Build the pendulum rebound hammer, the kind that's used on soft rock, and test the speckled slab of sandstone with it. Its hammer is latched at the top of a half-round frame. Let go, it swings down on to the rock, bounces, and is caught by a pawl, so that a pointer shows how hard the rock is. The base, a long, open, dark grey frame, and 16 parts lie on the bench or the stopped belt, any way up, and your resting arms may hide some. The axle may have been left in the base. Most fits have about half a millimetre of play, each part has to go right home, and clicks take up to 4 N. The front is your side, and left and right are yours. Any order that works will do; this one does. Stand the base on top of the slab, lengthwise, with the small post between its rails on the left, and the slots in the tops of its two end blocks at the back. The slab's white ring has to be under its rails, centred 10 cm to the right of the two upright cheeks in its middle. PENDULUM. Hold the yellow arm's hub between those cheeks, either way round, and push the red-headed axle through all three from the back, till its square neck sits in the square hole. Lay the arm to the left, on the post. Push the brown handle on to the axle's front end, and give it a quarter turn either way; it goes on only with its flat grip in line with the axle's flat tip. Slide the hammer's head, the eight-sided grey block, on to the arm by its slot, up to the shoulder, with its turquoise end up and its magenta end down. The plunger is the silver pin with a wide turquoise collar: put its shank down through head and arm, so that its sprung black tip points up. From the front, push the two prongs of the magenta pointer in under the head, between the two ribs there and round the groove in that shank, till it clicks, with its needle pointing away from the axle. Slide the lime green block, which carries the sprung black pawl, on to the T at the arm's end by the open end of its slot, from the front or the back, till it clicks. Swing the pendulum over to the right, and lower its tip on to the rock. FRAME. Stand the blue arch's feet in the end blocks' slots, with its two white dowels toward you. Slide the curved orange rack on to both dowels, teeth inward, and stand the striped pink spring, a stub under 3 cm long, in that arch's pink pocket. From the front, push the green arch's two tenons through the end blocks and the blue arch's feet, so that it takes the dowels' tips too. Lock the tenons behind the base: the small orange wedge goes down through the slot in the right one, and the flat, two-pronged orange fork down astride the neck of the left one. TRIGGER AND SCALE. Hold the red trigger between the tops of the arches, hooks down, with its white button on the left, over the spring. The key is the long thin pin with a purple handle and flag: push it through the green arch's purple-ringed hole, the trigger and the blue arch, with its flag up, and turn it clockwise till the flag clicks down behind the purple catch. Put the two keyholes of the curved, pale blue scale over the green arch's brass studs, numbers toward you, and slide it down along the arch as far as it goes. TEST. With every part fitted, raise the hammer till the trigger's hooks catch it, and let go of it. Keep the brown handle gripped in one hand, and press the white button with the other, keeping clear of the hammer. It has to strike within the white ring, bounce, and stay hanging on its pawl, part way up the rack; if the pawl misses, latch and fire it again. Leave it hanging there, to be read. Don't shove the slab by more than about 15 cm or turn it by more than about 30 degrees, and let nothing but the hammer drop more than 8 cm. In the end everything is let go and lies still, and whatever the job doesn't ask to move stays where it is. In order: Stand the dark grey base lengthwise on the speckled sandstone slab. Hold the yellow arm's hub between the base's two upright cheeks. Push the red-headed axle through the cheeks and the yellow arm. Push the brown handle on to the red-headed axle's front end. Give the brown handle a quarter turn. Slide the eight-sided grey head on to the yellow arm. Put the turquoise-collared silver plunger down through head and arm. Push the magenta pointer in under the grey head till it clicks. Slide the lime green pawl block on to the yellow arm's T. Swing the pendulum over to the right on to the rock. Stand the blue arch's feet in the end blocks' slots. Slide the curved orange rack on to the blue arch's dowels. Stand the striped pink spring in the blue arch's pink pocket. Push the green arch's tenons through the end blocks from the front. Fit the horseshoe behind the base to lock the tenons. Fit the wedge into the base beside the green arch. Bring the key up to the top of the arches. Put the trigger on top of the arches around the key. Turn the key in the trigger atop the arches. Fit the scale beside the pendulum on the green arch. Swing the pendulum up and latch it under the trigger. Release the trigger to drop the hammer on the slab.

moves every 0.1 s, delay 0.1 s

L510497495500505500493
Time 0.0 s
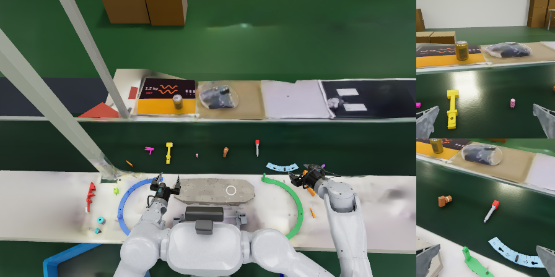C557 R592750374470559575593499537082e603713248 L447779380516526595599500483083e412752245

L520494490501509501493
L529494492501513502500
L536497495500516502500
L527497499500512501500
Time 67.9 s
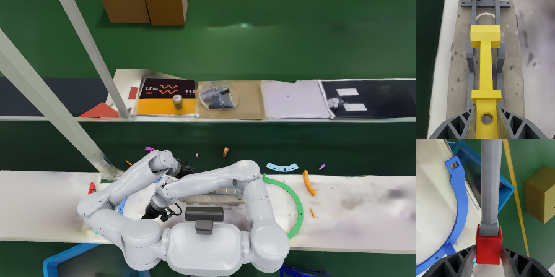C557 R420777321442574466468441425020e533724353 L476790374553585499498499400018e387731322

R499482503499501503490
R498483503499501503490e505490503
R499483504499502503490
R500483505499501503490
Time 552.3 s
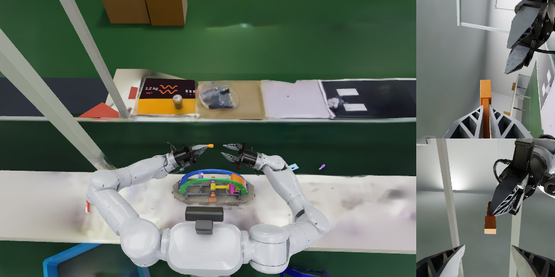C557 R510750400405479525475497403036e594747310 L494749405592474531530595490005e395715339

R488496502500499499494
R492497500
R492498501
R491499501
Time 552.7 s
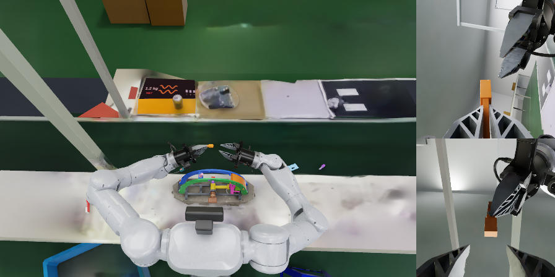C557 R507749401405480524476497403031e593747312 L494749405592474531530595490005e395715339

R490498501
R491498501
R492498501
R492498500
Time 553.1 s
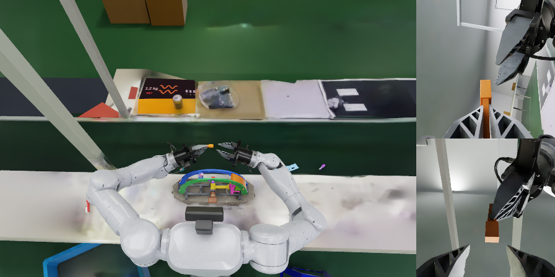C557 R504748402405480524476497403031e592748313 L494749405592474531530595490005e395715339

R493498500
R493499500
R493499500
R495499500
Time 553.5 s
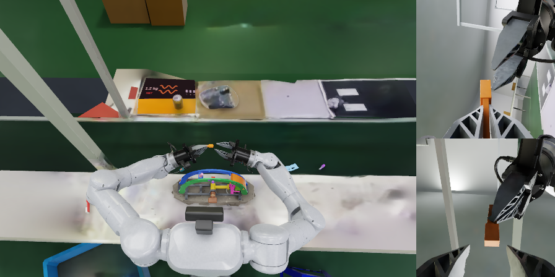C557 R502748402405480524476497403031e591748314 L494749405592474531530595490005e395715339

R495499500
R495499500
R494499500
R494499500
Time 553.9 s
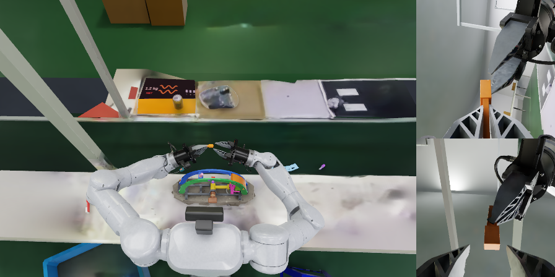C557 R500747402405480524476497403031e590749314 L494749405592474531530595490005e395715339

R493499500
R493499500
R493499500
R495499500
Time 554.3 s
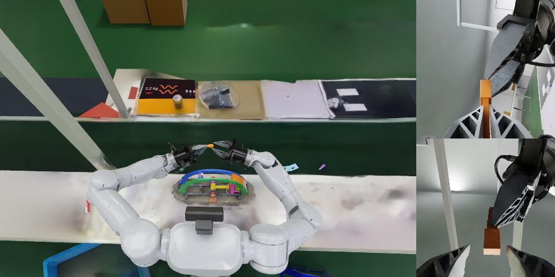C557 R498747403405480524476497403031e590749315 L494749405592474531530595490005e395715339

R497499500500500500469
R498500499500500499469
R498500499500500499483
R500501500500500499488 L500500498
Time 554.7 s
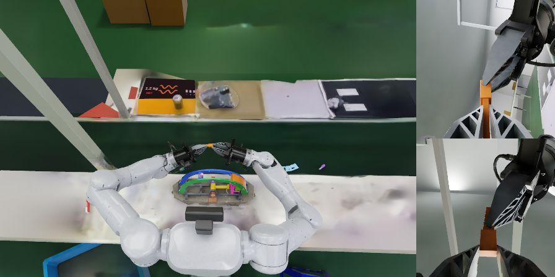C557 R497747403405480524476497403013e589749315 L494749405591474532530595490005e395715339

R500501500500500500488
R500501500500500500488
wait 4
L501500499500501500514
L501500499500501500513
L500500501500500500510
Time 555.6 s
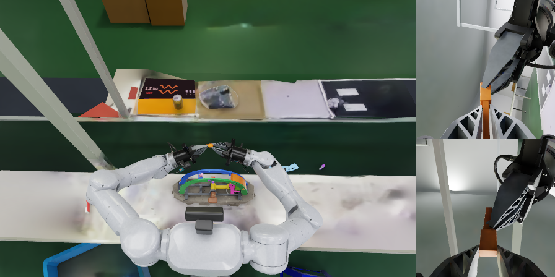C557 R498747403405480525475497403013e589749315 L494749404592474530530595489015e394715339

R499499499 L498500503
R499499499 L498500503
R499499499 L499500502
hold
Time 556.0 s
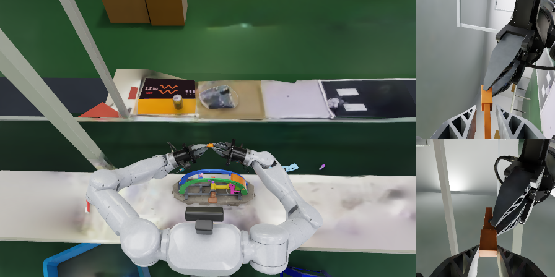C557 R498747403405480524476497403013e589749315 L494749405592474531530595489017e394715339

L491502498
L485504496
L483506495
L490504497
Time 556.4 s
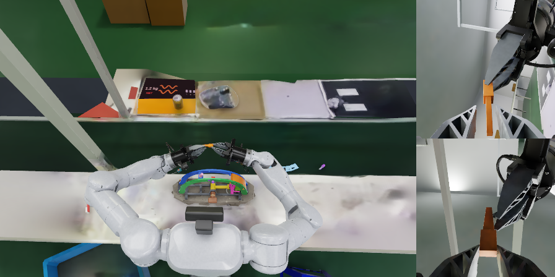C557 R498747403405480524476497403013e589749315 L490750403592474530530595490017e393715337

L492504497
L492503497
L491504497
L492503498
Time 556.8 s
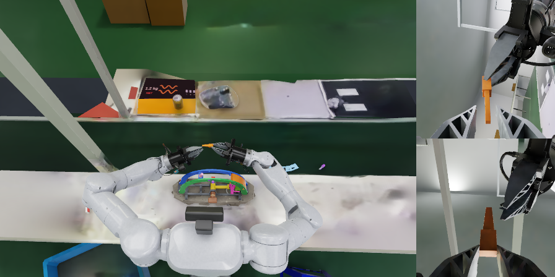C557 R497747403405480524476497403013e589749315 L487751402592474531530595490017e391715336

L493503498
L493503497
L493503497
L496502498
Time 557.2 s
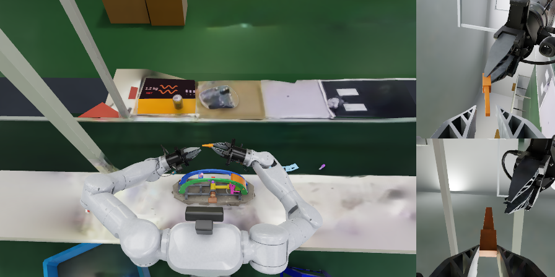C557 R497747403405480524476497403013e589749315 L484752402592474531530595490017e390715335

L498501499
hold
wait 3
R503498498498499496490
R507496497497498492490
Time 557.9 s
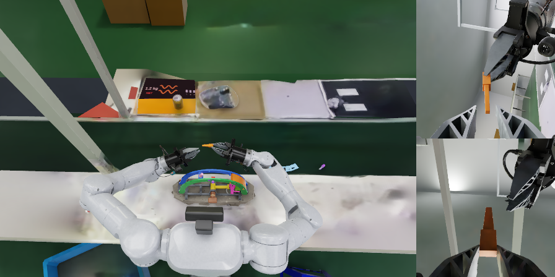C557 R497747402404482523477496403013e590748315 L483752402592474531530595490017e390715334

R512500497498498490490
R513507497499498491490
R512511497498498491490
R512512497498498491490
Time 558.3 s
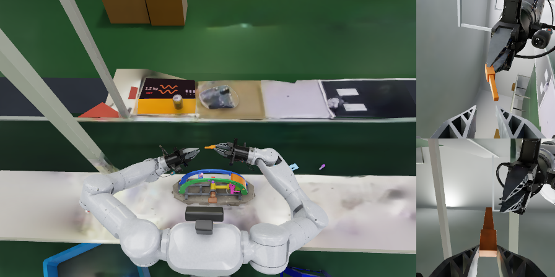C557 R501749401402495520480496402013e594744315 L483752401592474531530595490017e390715334

R511508499499498493490
R511509499499499493490
R511511498498499493490
R512512497498498492490
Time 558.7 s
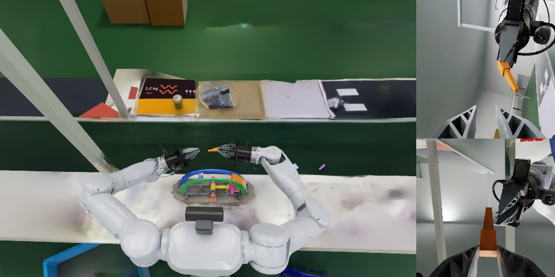C557 R504752399402505517483496402013e596741315 L483752401592474531530595490017e390715334

R512512497498498492490
R513512498498499492490
R509508499499500495490
R509508499499500495490
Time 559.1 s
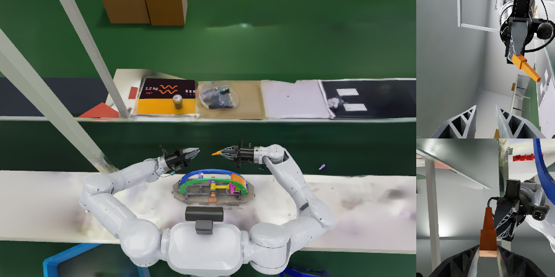C557 R508756398402514514485495401013e597738315 L483752401592474531530595490017e390715334

R511511498498499493490
R512512497498498492490
R513512498498498492490
R513512498498499493490
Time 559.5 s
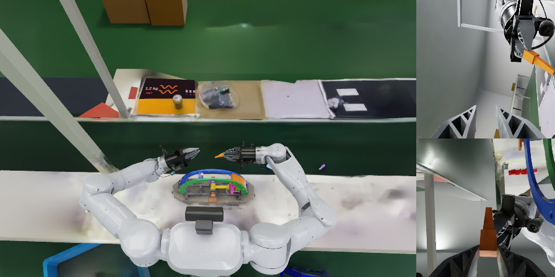C557 R511760396404524510488494401013e598737315 L483752401592474531530595490017e390715334

R509507500499500495490
R509508499499500495490
R511510498498499493490
R512512497498498492490
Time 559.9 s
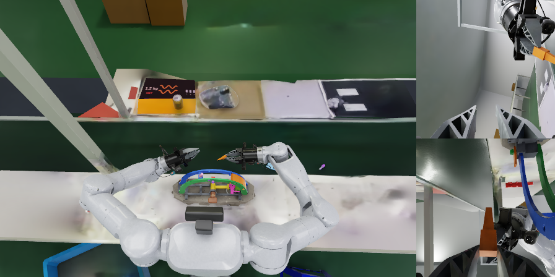C557 R514764395406532508489493401013e599735315 L483752401592474531530595490017e390715334

R512511498498499493490
R513512498498499493490
R510508499499499495490
R509507499499500495490
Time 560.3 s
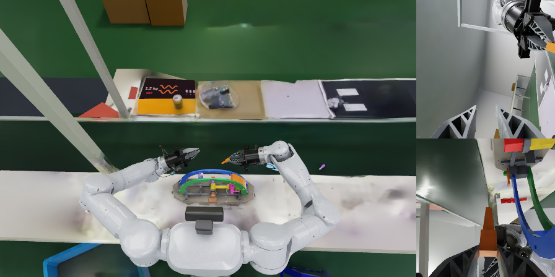C557 R518768394408540505491492401013e600733316 L483752401592474531530595490017e390715334

R511510497498499493490
R512512496498498492490
R512511498498499492490
R512511498498499492490
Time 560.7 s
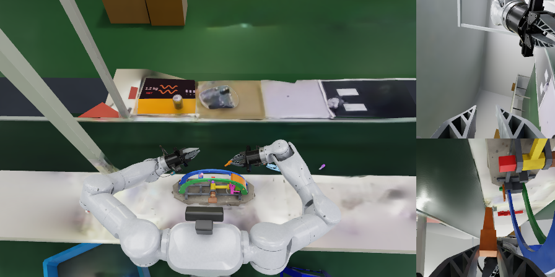C557 R521772392413549502493490401013e600732316 L483752401592474531530595490017e390715334

R509507499499499495490
R509507499499500496490
R511510498499499494490
R513512497498499492490
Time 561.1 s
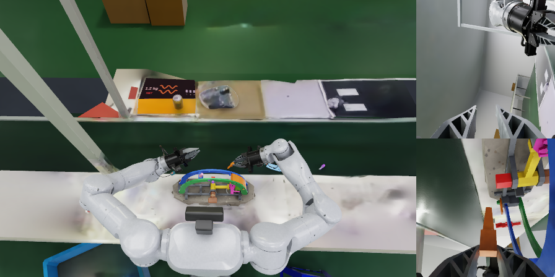C557 R525776391417556499494489401013e600731317 L483752401592474531530595490017e390715334

R513511497498499492490
R512511497498499492490
R509507499499500495490
R509507499499499495490
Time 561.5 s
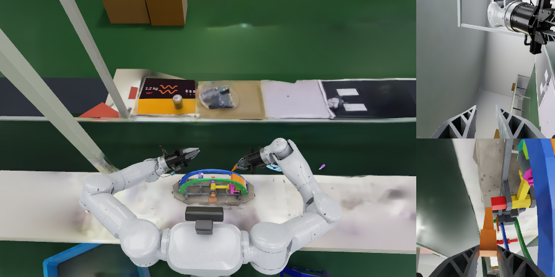C557 R528779390423563496495487401013e601729317 L483752401592474531530595490017e390715334

R511510497498499493490
R511511497498499493490
R511511497498498493490
R511511497498499493490e501491504
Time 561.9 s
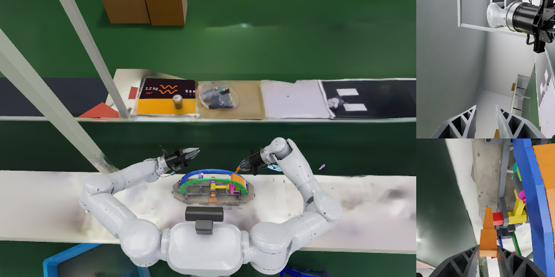C557 R533784388430570492496485401013e601728318 L483752401592474531530595490017e390715334

R507506499499500496490e502492503
R509506499500499495490
R509507499499499494490
R508508497498499494490
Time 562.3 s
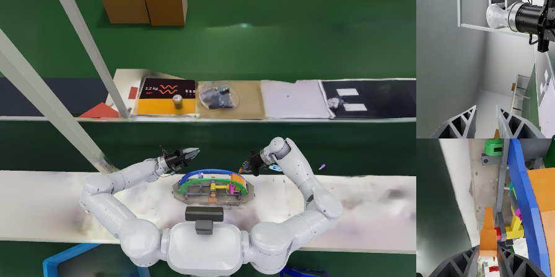C557 R535787387435575490497484401013e601726319 L483752401592474531530595490017e390715334

R507507498499499495490
R507507499499499496490
R506507499499499496490
R505506499499500496490
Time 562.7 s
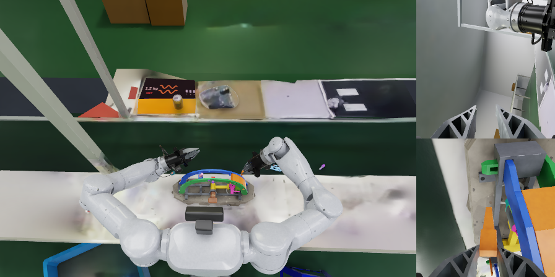C557 R538789386440579488498483402013e600726320 L483752401592474531530595490017e390715334

R504505498499500497490
R504504498500499497490
R503505499
R503504499499500498490
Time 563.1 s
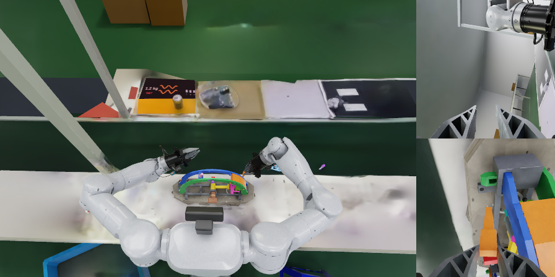C557 R539791386443581487498482402013e600726321 L483752401592474531530595490017e390715334

R503505499
R503505499499500498490
R503506499500500497490
R503506499
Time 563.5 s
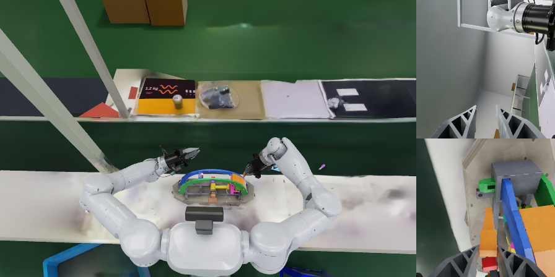C557 R540793385446583486497482402013e600726321 L483752401592474531530595490017e390715334

R502505499500499498490
R503506499499499498490
R503505499499500498490
R503505499500500498490
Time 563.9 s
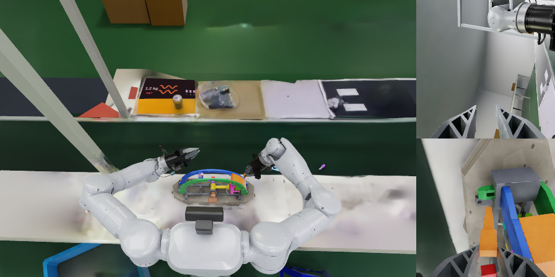C557 R540795385448584485498481402013e600726321 L483752401592474531530595490017e390715334

R502503500
R501502500
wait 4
R501502500
R501504499
R501505499
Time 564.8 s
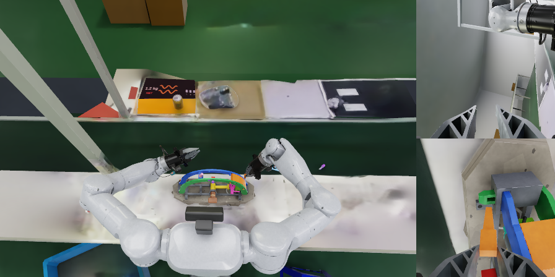C557 R541796385449585485498481402013e599726321 L483752401592474531530595490017e390715334

R500505498499500501490
R500505498
R500505498
R500503499
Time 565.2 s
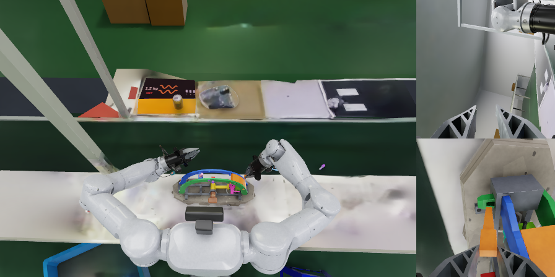C557 R541798384448584485498481402013e599727321 L483752401592474531530595490017e390715334

hold
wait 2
R500502500
R500503500
R500504499
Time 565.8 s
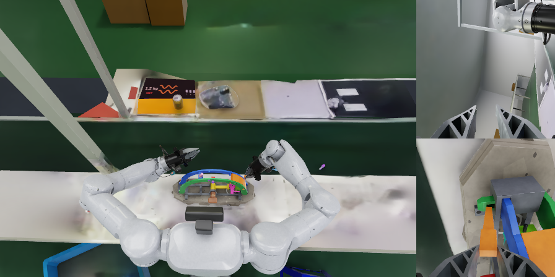C557 R541799384448584485498481402013e599727321 L483752401592474531530595490017e390715334

R500504499
R500505498
R500507498
R500508498
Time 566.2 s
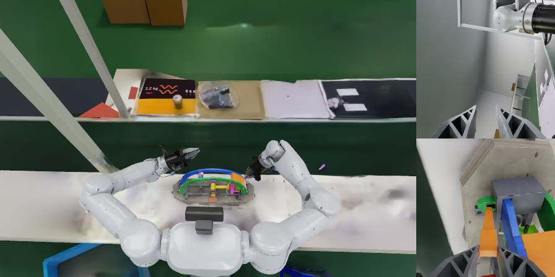C557 R541799384447584485498481402013e599727321 L483752401592474531530595490017e390715334

R501510497
R501511497
R502512496
R502512496
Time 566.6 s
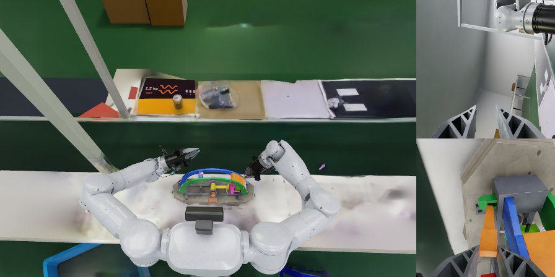C557 R540799384446583485498482402013e599728321 L483752401592474531530595490017e390715334

R503512496
R503511496
R503511495
R504511495
R504511495
R504511495
R504511495
R504511495
R504511495
R504511495
R504511495
R504511495
R502506497499501499490
R501500499500500500490
R500498500
R502499499502500501490
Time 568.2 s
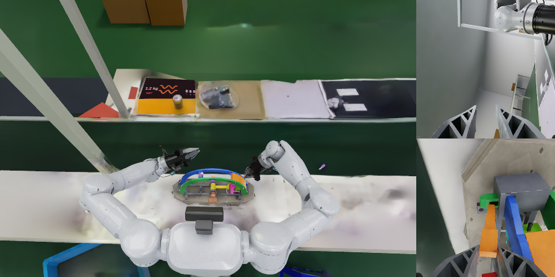C557 R540799385446583486498482402013e599728321 L483752401592474531530595490017e390715334

R504499499503501503490
R505499498503501503490
R504499499
R502499499
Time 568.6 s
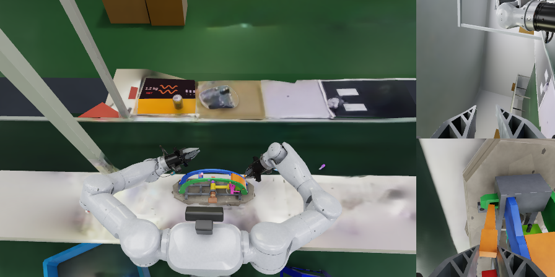C557 R541799384443582489498485401013e601728319 L483752401592474531530595490017e390715334

hold
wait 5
R499500499501500501490
R497500498502500501490
R498501498
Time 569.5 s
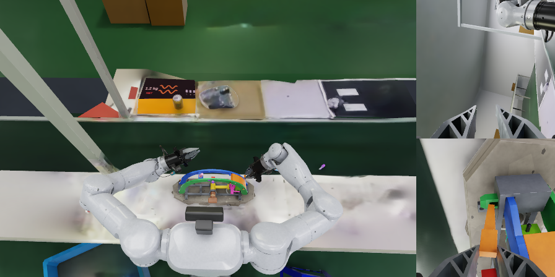C557 R540799384443581490498487401013e601727318 L483752401592474531530595490017e390715334

R499502499
hold
R500502500
R500502500
R500503500
R500504499
R500504499
R500505499
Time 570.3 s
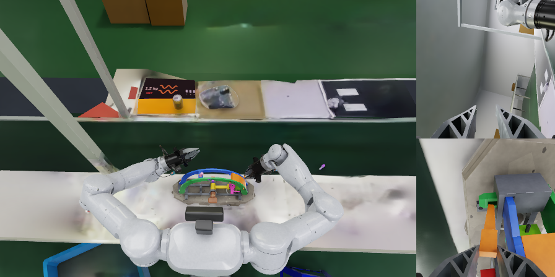C557 R540799384442581490499487401013e601728317 L483752401592474531530595490017e390715334

R500506499e499506498
R500506499e499506498
R500505499
R501505499
R501505499
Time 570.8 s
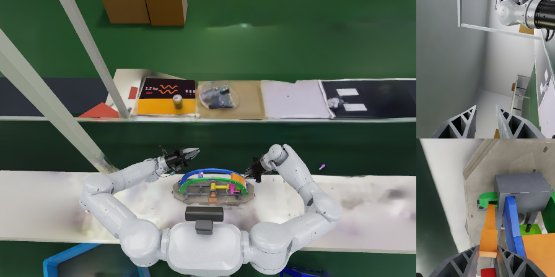C557 R540799384442581491499488401013e601729317 L483752401592474531530595490017e390715334

R500505499
R501505499
R501505499
R501505498
R501505498
R501505499
R500505499
R501505498
R501505498
R501504498
R500502498
R501502498
R502502498
R502503498
R502503498
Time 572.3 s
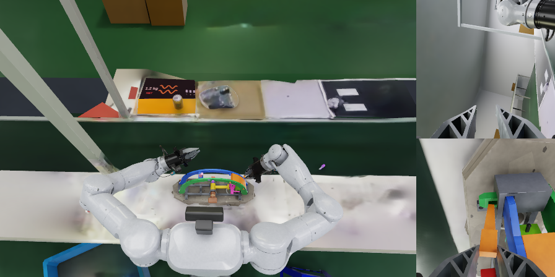C557 R540799384442581491499488401013e601729317 L483752401592474531530595490017e390715334

R502503499
R502503499
R502503499
R502503499
R502504499
R502504499
R502505499
R502505499
R502505499
R502505499
R501505499
R501505499
R502505499
R502505499
R501505499
R501505499
R502505499
R502505499
R501505499
R501505499
R502505499
R501502499
R500499499
R501499499
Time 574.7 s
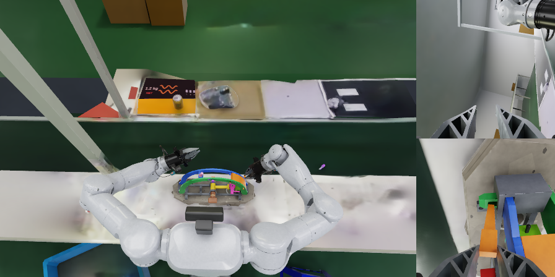C557 R540799384442581491498487401013e601729317 L483752401592474531530595490017e390715334

R501499499
hold
hold
hold
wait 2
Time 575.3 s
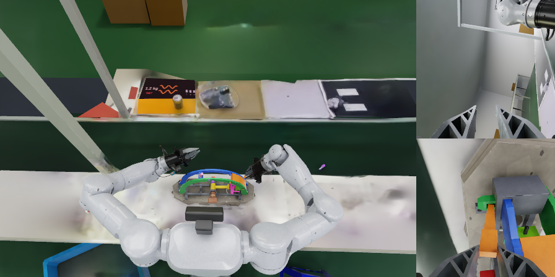C557 R541799383443581490498487401013e601728317 L483752401592474531530595490017e390715334

R499498501
R499498501
R499498501
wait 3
R500500500
R500501500
hold
R500502500
R500503500
R500503500
R500504499
R499505499
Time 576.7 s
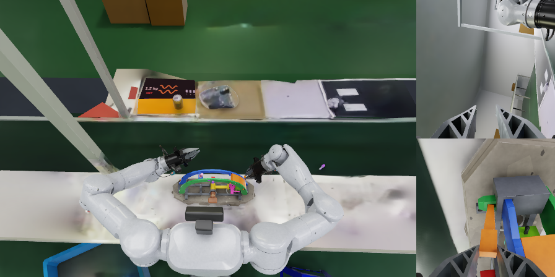C557 R541799383443581491498487401013e601729317 L483752401592474531530595490017e390715334

R499505499
R499506499
R500505499
R500503499
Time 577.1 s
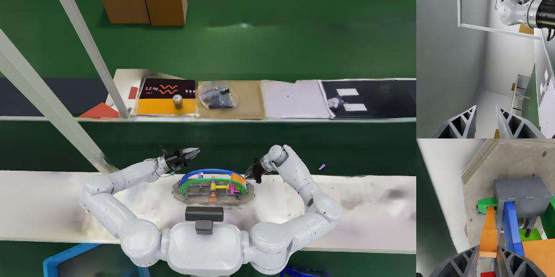C557 R541800383442581491498487401013e601729317 L483752401592474531530595490017e390715334

R500502499
R500502499
R500502499
R500502499
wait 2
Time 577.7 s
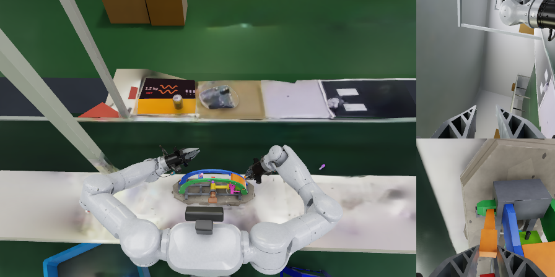C557 R541801383443581490498487401013e601729317 L483752401592474531530595490017e390715334

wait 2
R499502500
R499503500
R499503499
R499503499
R499502500500500500514
R499501500500500500507
